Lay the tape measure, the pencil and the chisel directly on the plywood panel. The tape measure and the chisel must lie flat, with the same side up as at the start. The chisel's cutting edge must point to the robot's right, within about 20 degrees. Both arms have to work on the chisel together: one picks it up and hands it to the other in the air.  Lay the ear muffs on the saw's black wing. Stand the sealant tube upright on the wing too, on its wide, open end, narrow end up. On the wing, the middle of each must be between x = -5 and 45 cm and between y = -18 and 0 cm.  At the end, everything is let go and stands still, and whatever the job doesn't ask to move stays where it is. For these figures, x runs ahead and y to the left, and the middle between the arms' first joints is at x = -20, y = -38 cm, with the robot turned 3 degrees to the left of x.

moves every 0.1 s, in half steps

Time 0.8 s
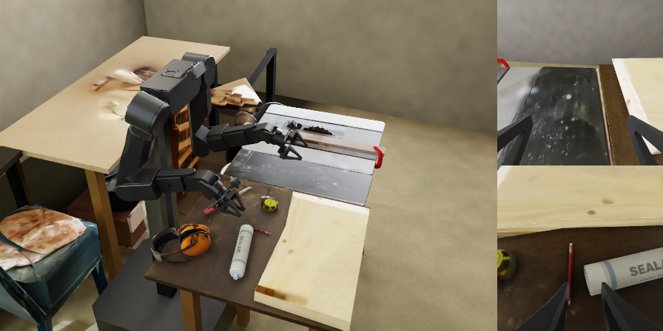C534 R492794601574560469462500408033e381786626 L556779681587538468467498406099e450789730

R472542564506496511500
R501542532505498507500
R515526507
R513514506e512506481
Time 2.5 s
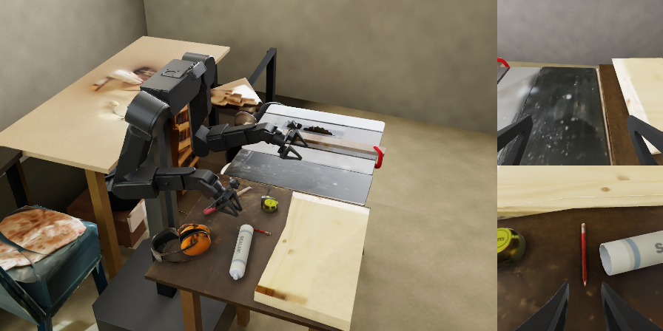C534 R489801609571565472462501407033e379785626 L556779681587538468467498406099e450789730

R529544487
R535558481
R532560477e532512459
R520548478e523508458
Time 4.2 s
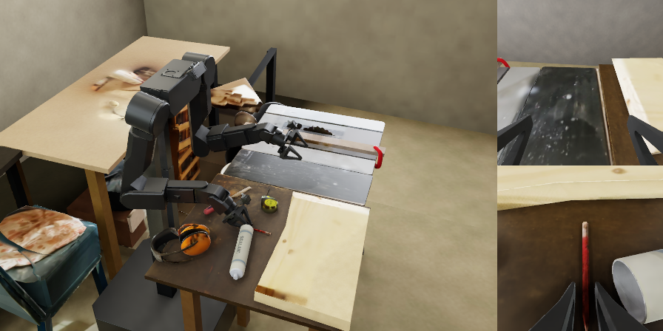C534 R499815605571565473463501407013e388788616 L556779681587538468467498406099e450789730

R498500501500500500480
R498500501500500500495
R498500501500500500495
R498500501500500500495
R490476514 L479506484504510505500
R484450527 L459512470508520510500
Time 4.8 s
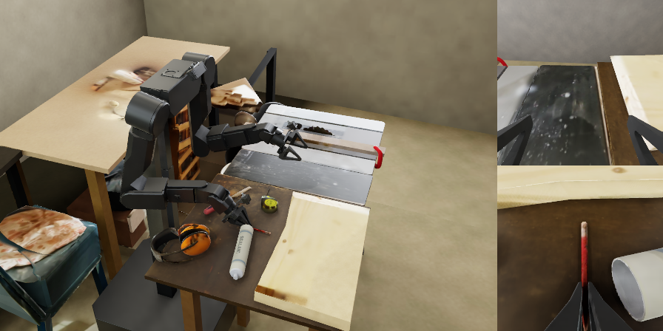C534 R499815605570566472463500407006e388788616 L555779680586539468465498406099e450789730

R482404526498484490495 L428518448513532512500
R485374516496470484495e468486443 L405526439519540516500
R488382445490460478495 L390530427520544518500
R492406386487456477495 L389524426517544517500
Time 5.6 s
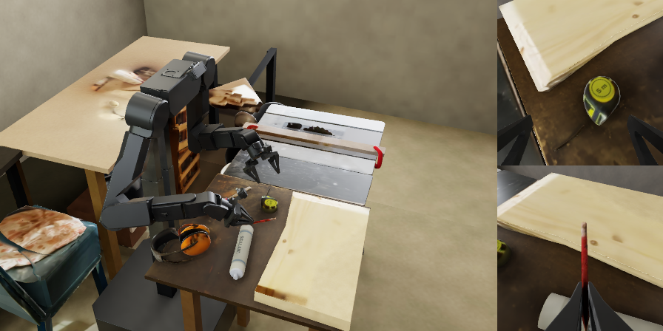C534 R503790581584553508512496401006e386771569 L516792651544569443419502441099e448788734

R598518372496488508494 L462544448508522510500
R605522380496494512494 L492544462502510506500
R609534398500496513495 L507524478
R611542408503494514494 L504510488
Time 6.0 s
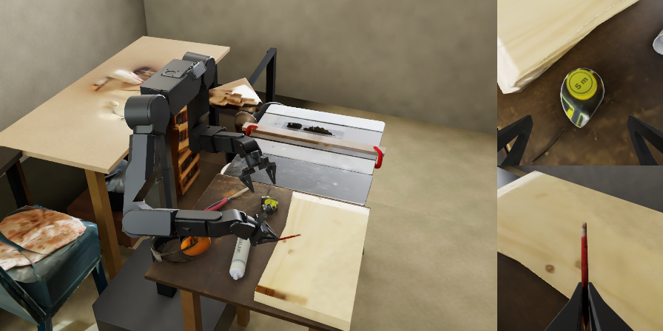C534 R522792564581556514520495402006e405766557 L513799646536573442415500447099e449789733

R590556414504498518494 L501498491
R573560420506502517495 L501496491
R541562455507502512495 L501496491
R518562480506502511494 L501496491
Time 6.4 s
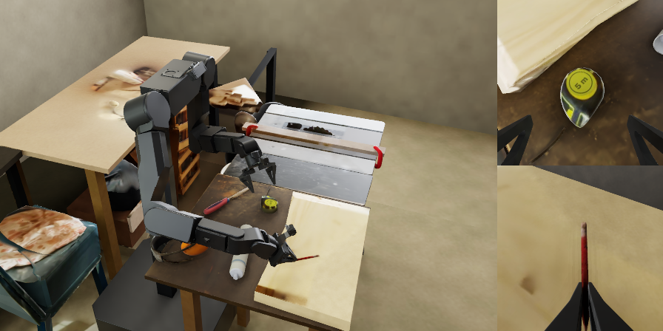C534 R536801547576563516521499402006e424759552 L513799646536573442415500447099e449789733

R504546499505500507494 L501496491
R506536504 L501496491
R512518508 L502498495
R512514510
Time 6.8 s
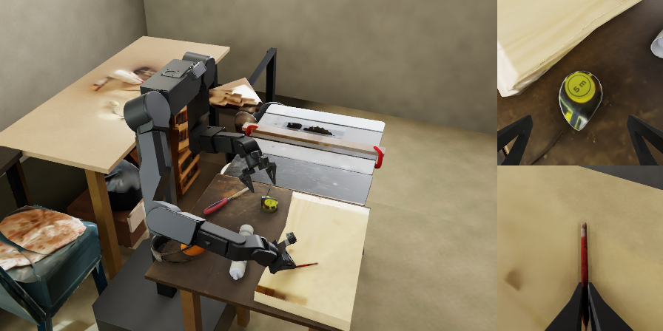C534 R536807546575564516521501402006e426759552 L513798645536572441415500448099e449789732

R507510508
R505506507
R507500506
R505500507
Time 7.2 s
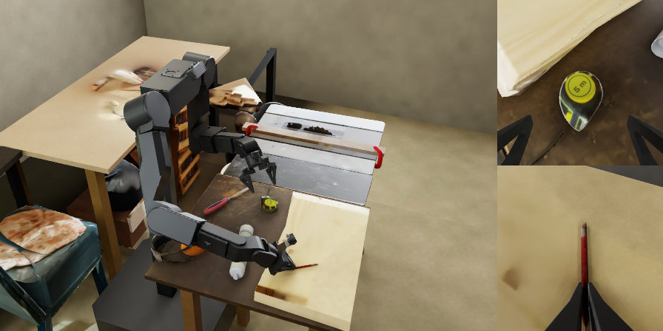C534 R536807546575564517521501402006e427759552 L513798645536572441415500448099e450789732

R505500507
R507500508
R507500506
R505500507
R505500507
R505500509
R507500508
R505500509
R505500509
R507500508
R507500508
R505500507498498501526 L507524485500498500500
R505500509498498501526 L516546468500494500500
R507500508500498500521 L515564460501496504500
R507498508 L514566463
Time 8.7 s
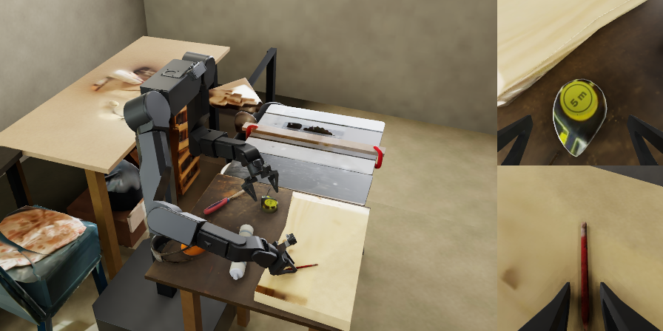C534 R536808546574565517521501402030e427759552 L516806639539571441416501446099e450790728

R507498508 L513554478
R507498508 L510540486
R496480501 L507524491
R485464493500502500500 L505518492
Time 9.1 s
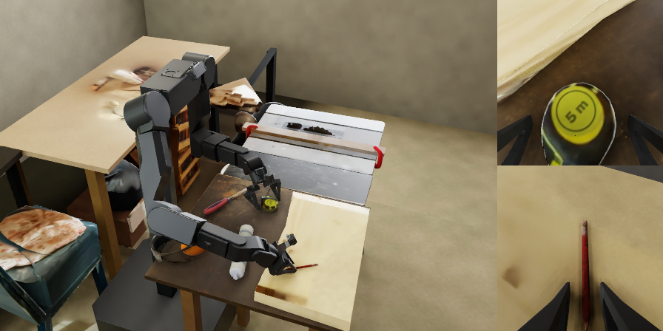C534 R535807546573566517521502402030e426759552 L518813636538572442416501446099e452790725

R482442496 L504514494
R475430490 L502514495
R478438493 L503508497
R487446499498498494500
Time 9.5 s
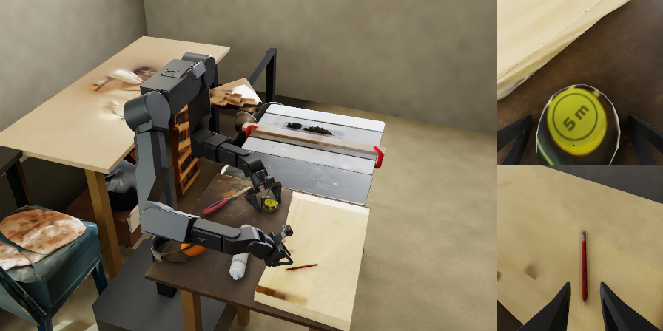C534 R532796545574565517521501402030e421758550 L519815635538572442416500446099e453790724

R493474505
R500492504
R500500504
R500500504 Le507498506
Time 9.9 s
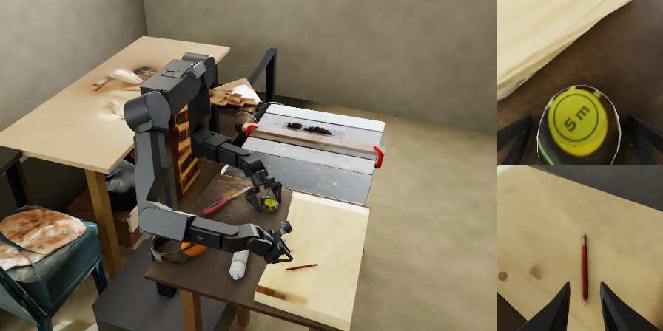C534 R532794545574565517522501402030e420758550 L519815635538572442416500445099e453790724

R500500504 Le507498508
R500500504
R500500504 L503502508
R500500504 L501504508
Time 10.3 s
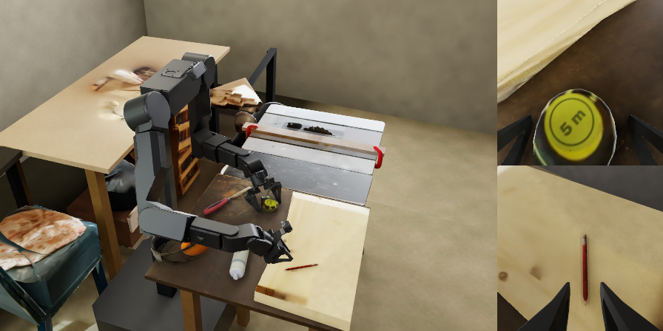C534 R531794545574564517522501402030e420758550 L519814634538572442416500446099e454790724

L501504508
L501504508
L502504510
L501504508
L502504510
L502504510
L502504510
L502504510503500501460
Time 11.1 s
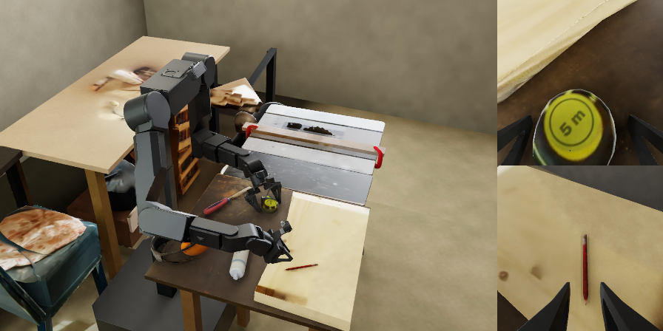C534 R531794545575564517521501402030e420758550 L519814634538572442416500446093e454790724

L502504510503500501460
L502502506502498499460
L501500504500498500460
L501500504500500500460
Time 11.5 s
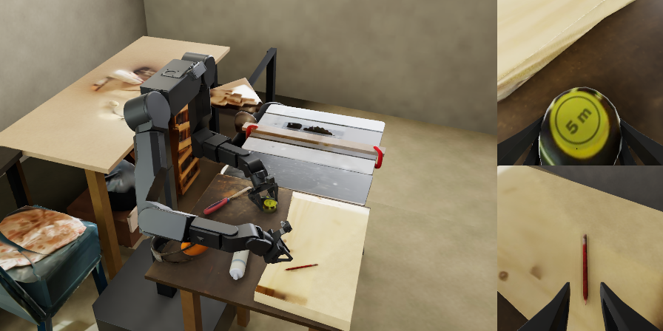C534 R531794545575564517521501402030e420758550 L519814635538572442416500445067e454790724

L501500504500500500460
R487492522501494508527 L498468501
R471484543500488517527 L496434495497500499490
R458478584500480523517 L524394483493502494490
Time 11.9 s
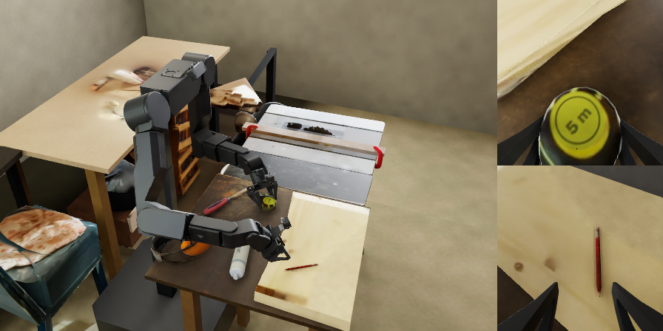C534 R528794550569570520525503403055e419758550 L518813636536575445416500445067e454790724

R445480599498474530500 L554364472491500493490
R440484620497468533500 L605390449490498491490
R439490629497468533500 L631430433488498492490
R438490634498468530500 L636488435e624464444
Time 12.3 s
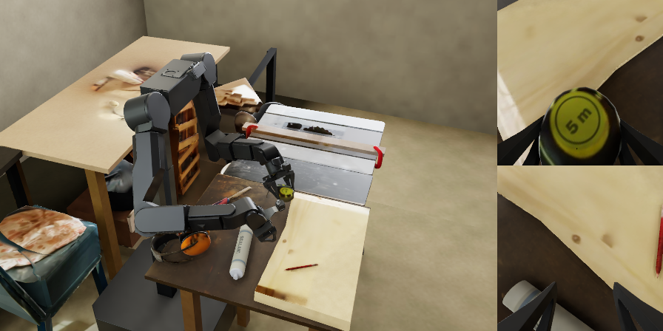C534 R514791571542586529540511409057e417758550 L537795627538571441416501446067e473786714

R442490637498468529500 L630514442e621454451
R440492637498468529500e529486492 L630518443503502501490
R441492647500468528500e542486493 L632516443
R437488636491464529500 L619520452
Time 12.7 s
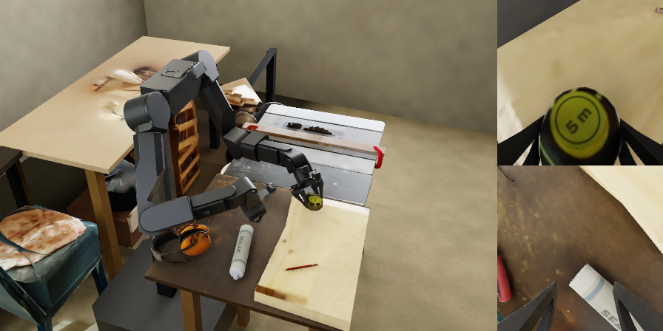C534 R502792594517593533551520416057e421758550 L560797618539571441416502446067e493777707

R446480631494468524500 L597524451
R442484632490466525500e613424476 L553532459
R434488627488466526500e633420490 L525536469
R430494617484466527500 L503530480
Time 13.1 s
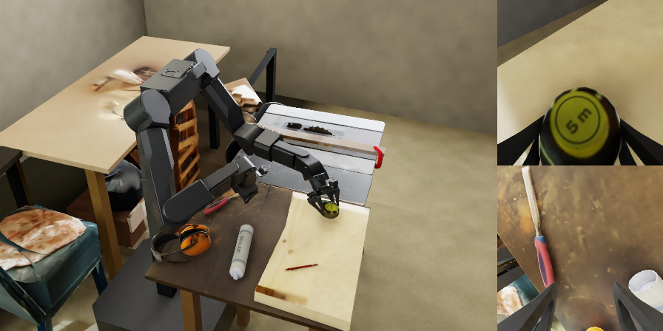C534 R489789620490596527560527425057e443746548 L576804613538572442416500445067e505767700

R430498622485468529500 L496520482
R437508625489468528500e648466573 L495504481
R446514603487470522500 L496500478e510490492
R462530554488482515500 L495498481e511490494
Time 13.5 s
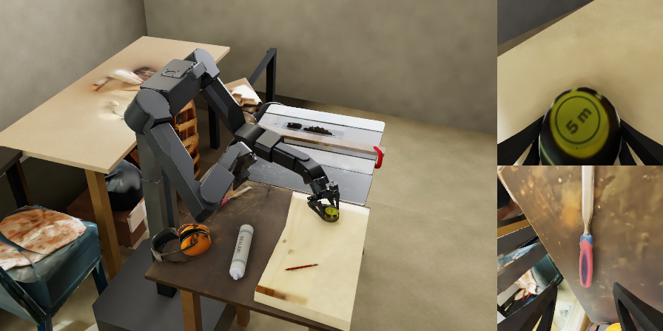C534 R477791642470594516567533434057e466741559 L576807612538572442416500446067e506766699

R472540529495490510500e542490533 L493500488
R487532505496498508500e521484509 L498498494
R500516487492500503500 L498498494
R516502490 L498498494
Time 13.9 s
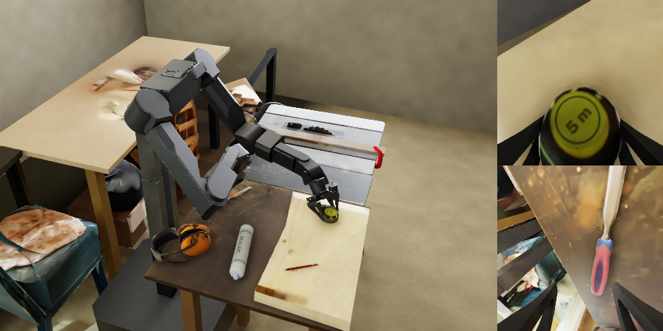C534 R473795645464592515568536436057e470741563 L575807611537572442416500447067e507766699

R512502491 L498498494
R511500494 L498498494
R511500494
R511500494
R511500494
R511500494
R511500494
R507502495
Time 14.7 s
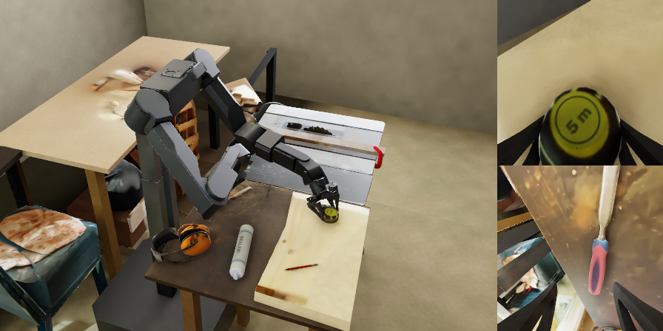C534 R474795645466593514568535435057e470740563 L575807611537572442415500447067e507765699

hold
hold
hold
R504526499490502491500 L499498498500500500526
R508550497480504482500 L499500498500500500526
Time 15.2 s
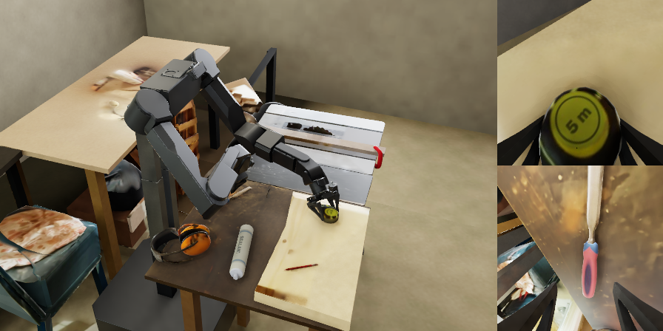C534 R477798643472595510568527431057e471740564 L575806611537572442416500446077e507765699

R491570503481502488500e533502539 L499498498500500500524
R483576513488498492500e533506543 L497500499500500500505
R482562502490496497500
R487546499 L496502500
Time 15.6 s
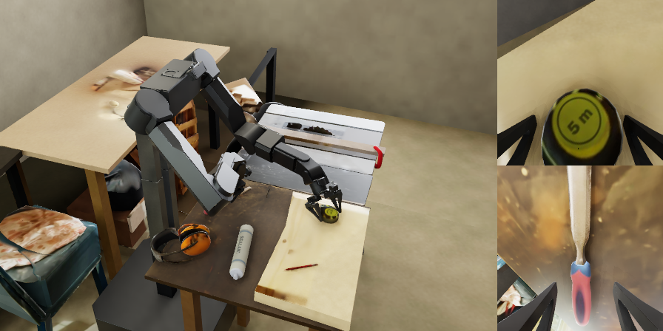C534 R475810644479598504569518430057e475741569 L576806611538572442416501446091e507765699

R484532504499500503485 L491486503
R479528508500498506485e514496516 L486470509
R482522509501498504491e520490518 L488444513e496510529
R492514501 L487440522e495512534
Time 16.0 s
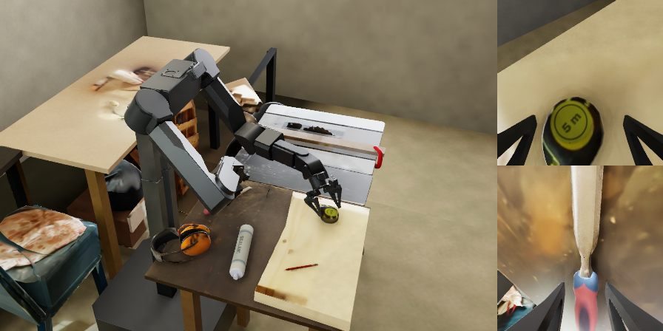C534 R473815644477597504568519429041e476741571 L574797610537572441415499447091e507765699

R502506499 L494456536
R500504500 L495468532
L496488523
Re511492507 L499502520
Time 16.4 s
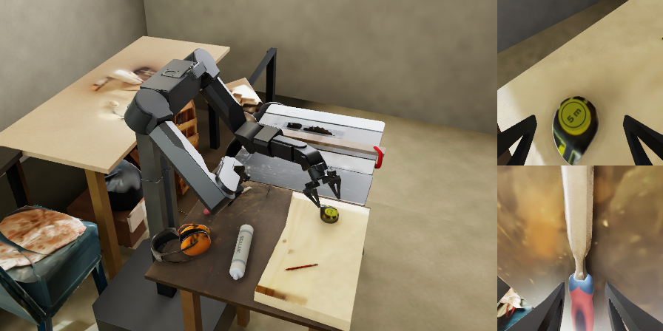C534 R474816644478597504568518429041e477741571 L573790611537571440415501448091e507766702

Re511492507 L502514523
L502516523
R495500504 L501514519
R495500504 L499510513
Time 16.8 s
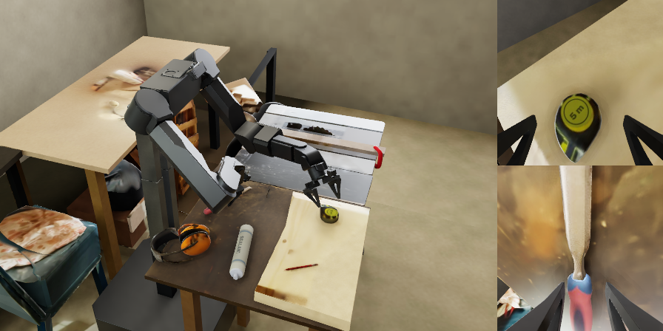C534 R474815643478597503568518429041e478739571 L573790613538571441415501447091e507766703

R495500504 L498510511
R497500503 L500510511
R495500504 L500510511
R495500504 L500510513
R495500504 L498510511
R497500503 L500510513
R495500504 L500510511
R497500503 L500510513
R497500503 L500510513
L500510513
R497500503500500500460 L500510511
R497500503500500500460 L500510511
R497500503500500500473 L500508511
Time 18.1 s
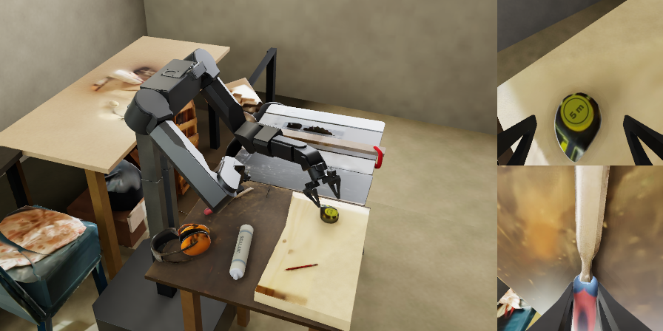C534 R474815644478598503568518429023e478740572 L573791613538571441415501447091e507766703

R496500501500498500478 L500508511
R494500502501498502478 L500508511
R494500502501498502478 L500506511
R502472499500500500490 L491484516501500497479
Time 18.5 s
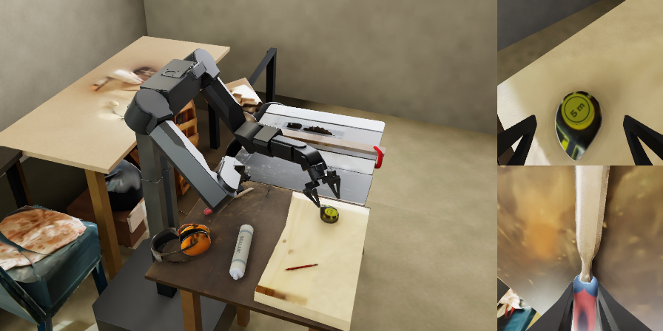C534 R474815643478597503568517429023e478739572 L573791614538572442415501447086e506767704

R506446498499502498490 L482462521500500494479
R537414495504518492490 L467440542497498486489
R559396493506534487490 L451434565498496484500
R592416479506548483490e496448461 L439434584499494481500
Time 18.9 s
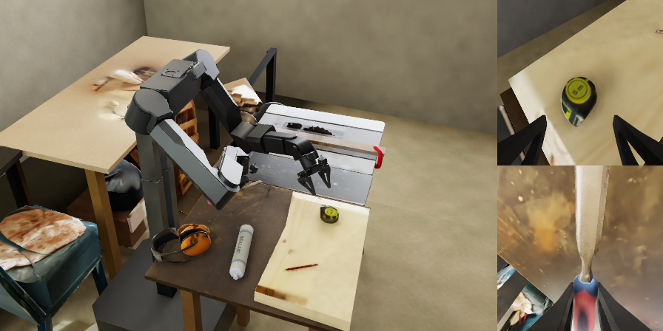C534 R482802643483598506556514418023e479733569 L565782623543570443417506445069e501772712

R610444462507554485490e487460460 L436430587499494479500
R624472450507558485490 L436422586497496475500
R629490446508564486490 L436420587497496475500
R629494450511564490490 L442432581499496479500
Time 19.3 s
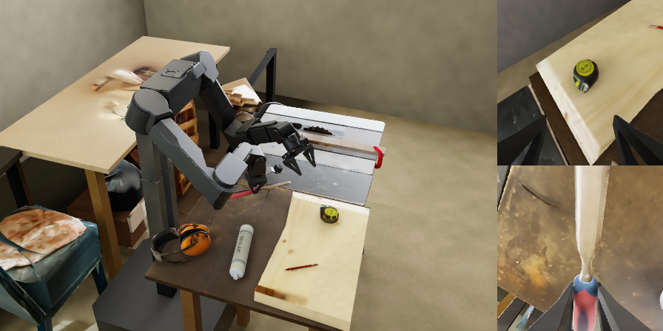C534 R506795635498599515523515404023e477729563 L553770640553564445420516442069e491778725

R623494463516562492490 L450440572499496479500
R626482473519562495490 L472464545500496483500
R630472476521562499490 L490486525501496487500
R633456496521558499490 L499498509502498495500
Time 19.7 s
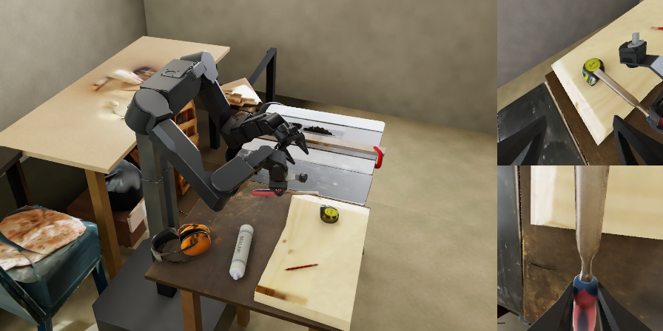C534 R527792629508597523487524404023e475733564 L548764648560559446423523440069e487779732

R632448505524558502490e533520556 L498502507
R627442509525556506490e541512566 L500500504
R627440509527558509490
R610452504524554513490
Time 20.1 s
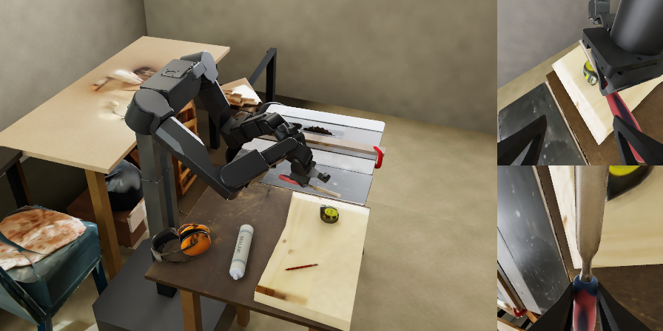C534 R553782631515593535447537424023e484735577 L548764648560559446423523440069e487779732

R608448499523552511490 Le507494512
R578462492519540510490 Le507494512
R552482490514530510490
R523498492507516508490 L496496495
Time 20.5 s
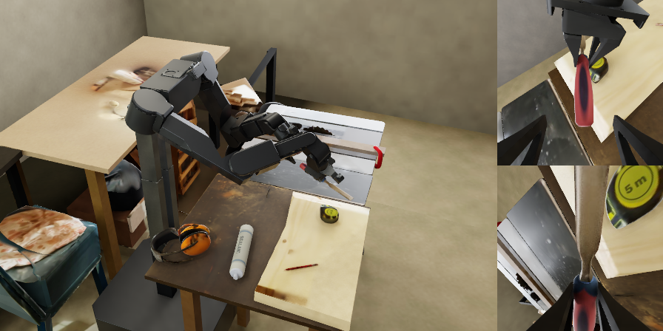C534 R567777630519590539429540442023e491730587 L549765650561560448424524439069e487778734

R506502498504506505490 L496496495
R501496504 L499496496
R502492506 L499496496
R502492506 L499498496
R502492506 L499498496
R502492506 L499496496
R502492506 L499498496
R502492506 L499498496
R502492506 L499498496
R503494503 L499496496
R503494503 L499496496
R501494504
R501494502
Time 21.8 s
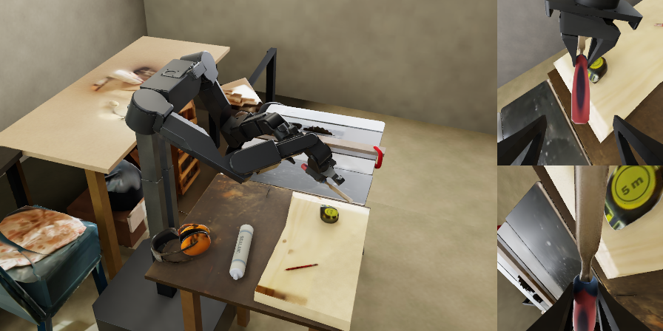C534 R567777630518590539427539444023e491730588 L549765649561560447424524440070e487778734

R501496502
R503496501
hold
R501496502
R501496502
R501496502
R503496501
hold
R501496502 L517522487498500501500
R501496502 L531542474
R501496502 L543564471
L544560464
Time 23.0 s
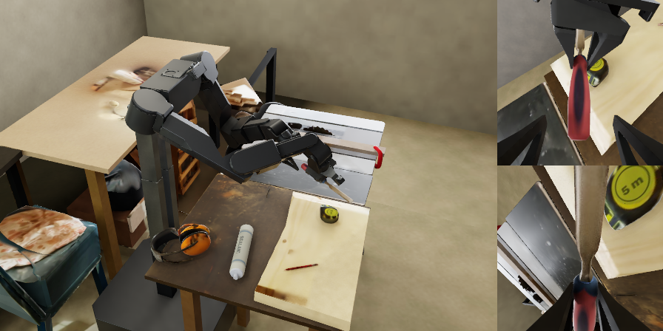C534 R567777630518590539427539444023e491730588 L553772645561558446424523440070e488778733

R501496502 L537538467
L529526474
L515516488
L507510495
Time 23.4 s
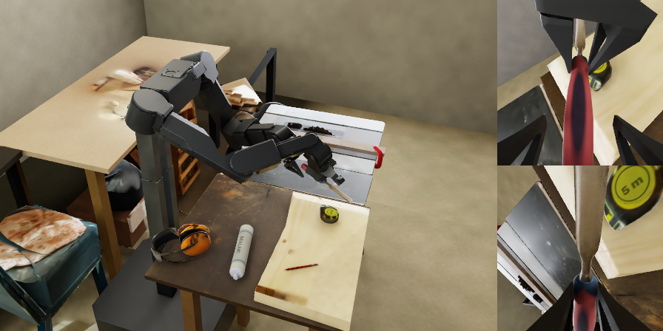C534 R567777630518590539427539444023e491730588 L557776642560559446424523440070e489778730

L503504497
L503504497
L503504497
L503504497
L503504497
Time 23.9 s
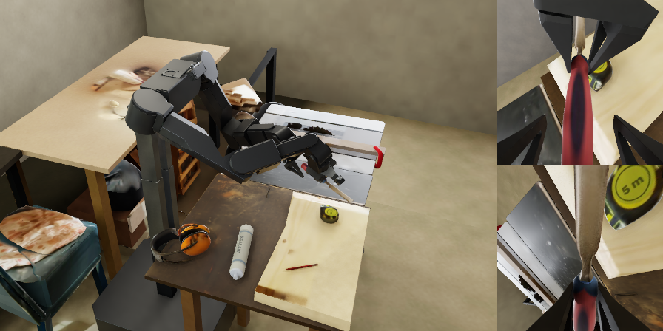C534 R567777630518590540427539444023e491730588 L557776642560559447424523440070e489778730

hold
hold
hold
hold
hold
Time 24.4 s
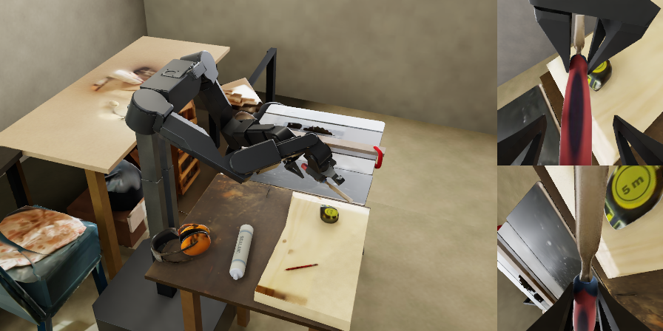C534 R567777630518590540427539444023e491730588 L557777642560559447424523440070e489778729

L500498500498500501460
L500498500498500501460
L499498498500500500460
L499500498500500500465
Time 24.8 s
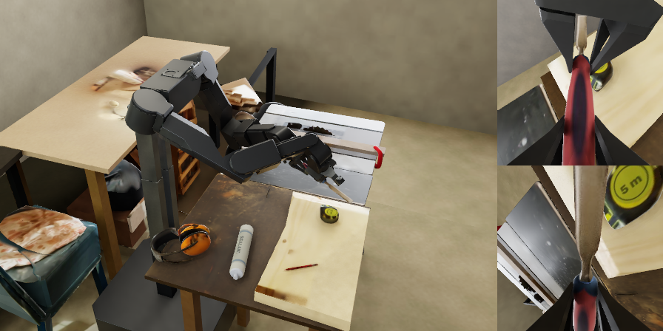C534 R567777630518590540427539444023e491730588 L558776642560559447424523439027e489778729

L499498498500500500474
L499498498500500500474
L499498498500500500474
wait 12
R500502500500500500532
R500502500500500500532
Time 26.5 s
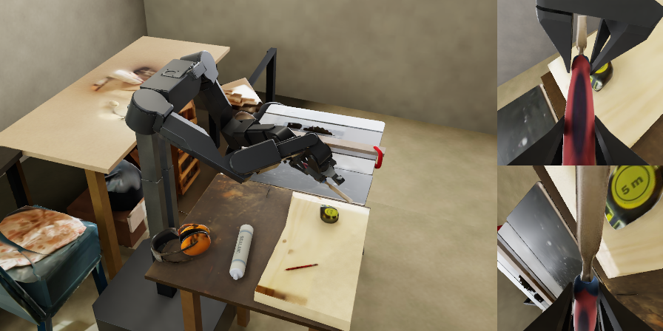C534 R567777630518590540427539444025e491729588 L558776642560559447424523439026e489778729

R500502500500500500528
R497504499500500500509 L504498505
R497504499 L504498505
R497504499 L502498506
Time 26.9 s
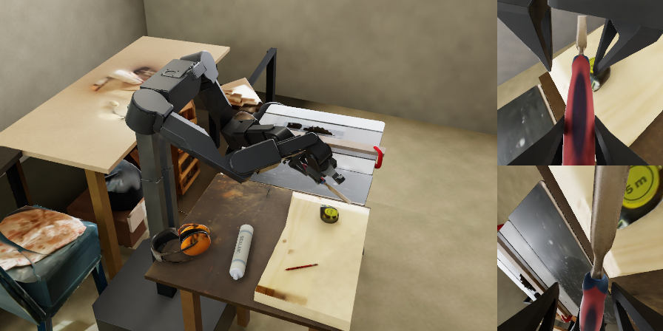C534 R568776630519590540428540444053e491729587 L557777641560560447423523440026e489778729

R496508495 L504498505
R485486482498498501500 L504500505
R474466469497494499500 L504500505
R443468451493478486500 L502498506
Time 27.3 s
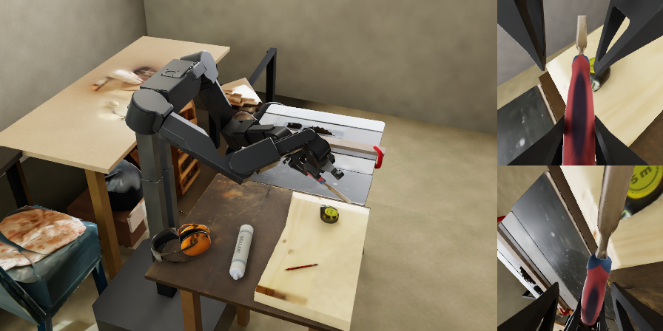C534 R566772632518589542430542442053e491729586 L557777641560560447423523440026e489778729

R414486434487466477500 L504498505
R381512437484454474500 L502510495497512503490
R364530454485448476500 L501520487495524504490
R355532460486446473500 L506538475495538508490
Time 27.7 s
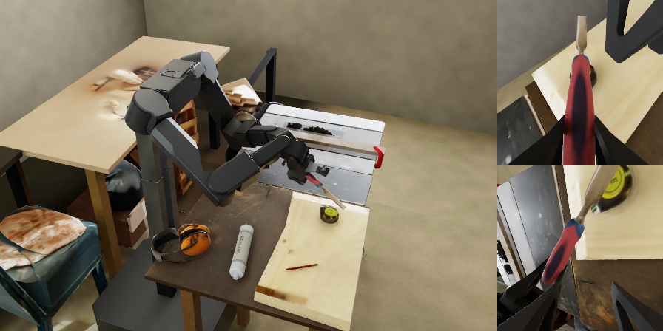C534 R546768619525588541464548420053e472732560 L554778635550557435415518451026e492777728

R356528455486446473500 L508554469495548510490
R352534452485450476500 L512566464500550511490
R354536451483452476500 L508574459501554515490
R351536455485452478500 L509574456503556514490
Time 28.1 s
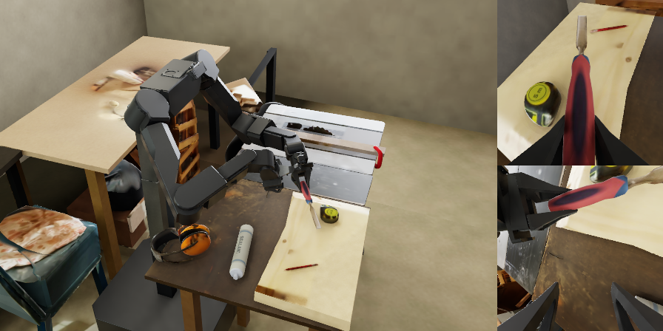C534 R521770610529585543508543410053e447732543 L551787623513555417401511491026e504768726

R352536450484454480500e347488439 L515572458504552516490
R354536450485458482500e347476450 L515572465506544517490
R357532453487460483500 L510572462507538514490
R360526445485462482500 L502564478507524512490
